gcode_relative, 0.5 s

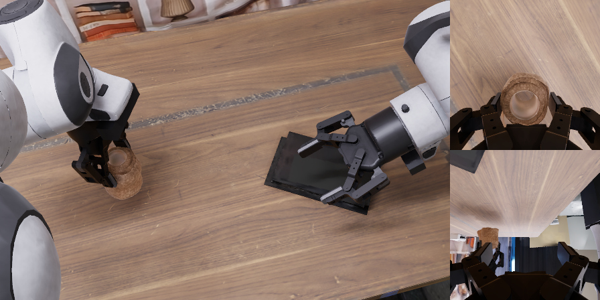R 459 -196 164, -2 88 -48, -100 -3 -1, 85. L 592 106 127, -11 -20 -97, -86 51 -1, 59. Camera 48 68 888, 56 -16 -81, -27 -96 0

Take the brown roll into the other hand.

T1 G91 G1 X13.8 Y70.0 Z-16.0 A0.0 B-0.2 C-0.2 S85.0
T2 G91 G1 X-39.5 Y-31.6 Z6.2 A-0.1 B0.1 C13.7 S18.8
